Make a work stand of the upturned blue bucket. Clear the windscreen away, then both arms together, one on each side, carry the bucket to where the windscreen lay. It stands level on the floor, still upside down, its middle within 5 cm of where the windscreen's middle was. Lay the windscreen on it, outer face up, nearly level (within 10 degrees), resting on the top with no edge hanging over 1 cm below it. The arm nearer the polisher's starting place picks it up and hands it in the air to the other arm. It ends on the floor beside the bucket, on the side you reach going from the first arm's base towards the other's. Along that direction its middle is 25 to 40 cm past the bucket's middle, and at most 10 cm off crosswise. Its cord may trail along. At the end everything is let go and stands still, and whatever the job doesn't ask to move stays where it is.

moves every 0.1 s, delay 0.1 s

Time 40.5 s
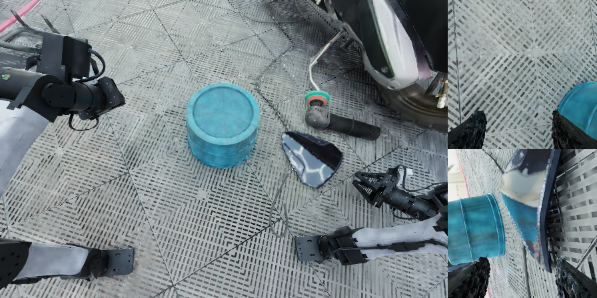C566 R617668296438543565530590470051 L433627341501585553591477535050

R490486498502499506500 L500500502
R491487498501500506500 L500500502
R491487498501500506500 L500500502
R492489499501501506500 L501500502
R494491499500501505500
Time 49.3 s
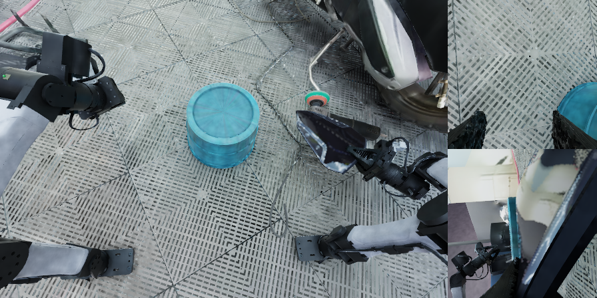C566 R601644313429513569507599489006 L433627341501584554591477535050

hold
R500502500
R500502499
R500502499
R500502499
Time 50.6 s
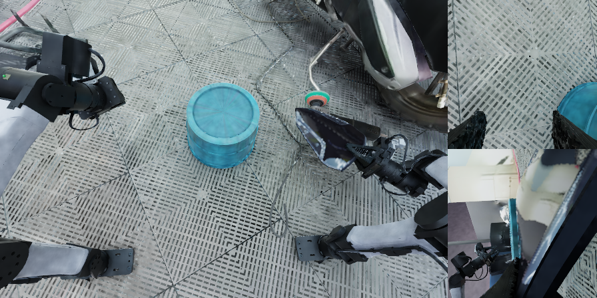C566 R598643315428515567511599490006 L433627341501584554591477535050

R467453545500504502500
R462443558500505503500
R449433564500505503500
R438421569503507502500
R428415567506509503500
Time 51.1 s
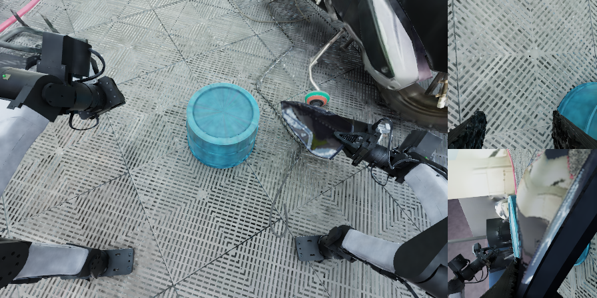C566 R586637326424521562512598482006 L433627341501584554591477535050

R425416562508512504500
R430424552510515505500
R444435543512518504500
R450455531511519504500
R447468523511518503500
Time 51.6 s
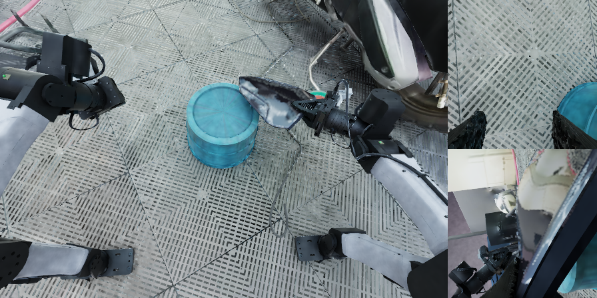C566 R550623338423523560513597479006 L433627341501584554591477535050

R444480513511516504500
R446485509512516504500
R452488504513516506500
R457494500513516506500
R471492503512516507500
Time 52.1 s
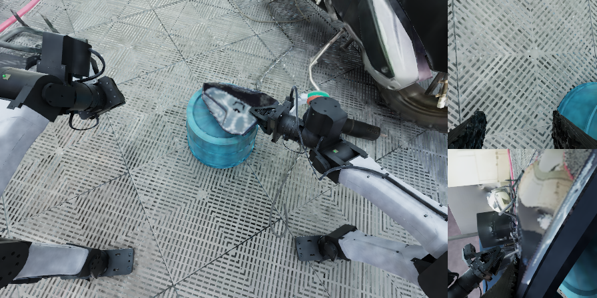C566 R522629332425527560519596479006 L433627341501584554591477535050

R482487507512515509500
R496484512510514509500
R504482515509513509500
R508480515507511508500
R508480514507510508500
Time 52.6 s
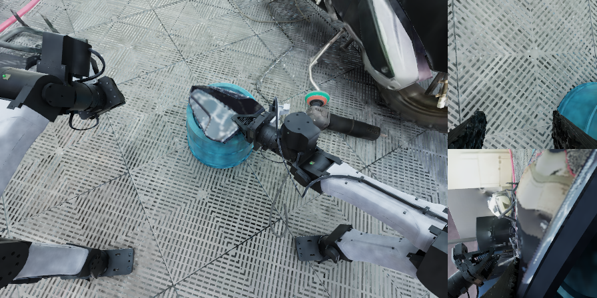C566 R515631331429525566518597483006 L433627341501584554591477535050

R507480512507509508500
R506480512507508508500
R505480510507507508500
R503480508507505507500
R501480506507503506500
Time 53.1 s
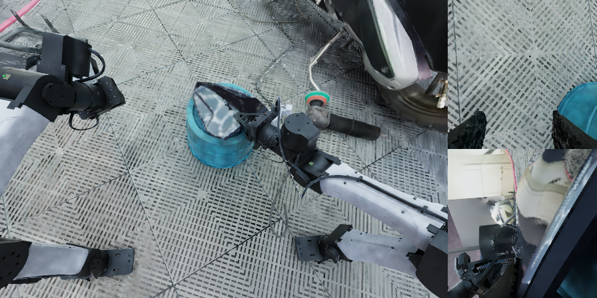C566 R517631333433523570514597482006 L433627341501584554591477535050

R499481504507501505500
R498483502506500504500
R498488500505499503500
R499492499503499502500
R499496499
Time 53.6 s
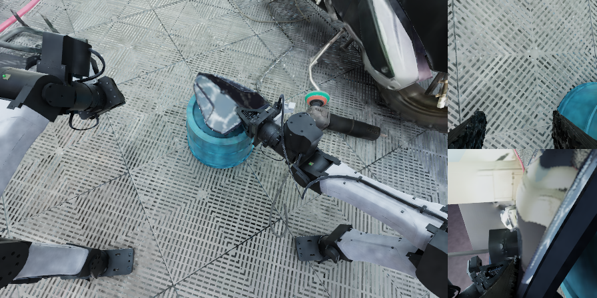C566 R517626335433516573510599488006 L433627341501584554591477535050

hold
hold
R499502499
R499502499
R499501499
R500501499
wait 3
R499504498500499498500
R497507497501499496500
R494515494502499492500
R490521492503498488500
